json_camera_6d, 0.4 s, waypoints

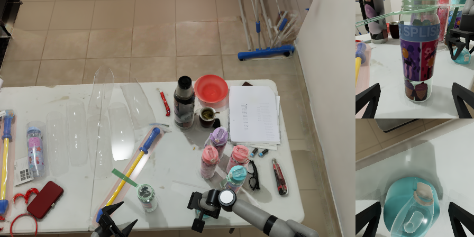R 107 372 1311, 1 49 87, -94 -30 17, 79. L -192 363 1233, 76 -55 36, 65 66 -37, 87. Camera 1354, -1 -48 -88
{"right": {"position": [0.107, 0.372, 1.311], "rotation": [-0.345, 0.820, -0.457, -0.939, -0.298, 0.174], "gripper": 0.079}, "left": {"position": [-0.192, 0.363, 1.233], "rotation": [0.033, -0.518, -0.855, 0.654, 0.658, -0.373], "gripper": 0.087}}

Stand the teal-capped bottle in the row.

{"right": {"position": [0.106, 0.303, 1.188], "rotation": [-0.346, 0.821, -0.453, -0.938, -0.299, 0.174], "gripper": 0.080}, "left": {"position": [-0.192, 0.363, 1.233], "rotation": [0.033, -0.518, -0.855, 0.655, 0.657, -0.373], "gripper": 0.088}}
